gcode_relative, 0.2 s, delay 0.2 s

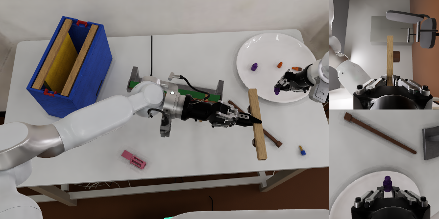R 615 -381 106, 28 23 -93, 35 88 32, 19. L 396 -213 339, -25 -97 0, -1 0 -100, 14. Camera 108 26 1081, 40 -1 -91, -2 -100 0

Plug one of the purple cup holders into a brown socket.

T1 G91 G1 X-19.7 Y10.5 Z12.5 A4.6 B3.3 C-5.5 S0.0
T2 G91 G1 X0.0 Y0.0 Z0.0 A0.0 B0.0 C0.0 S0.0
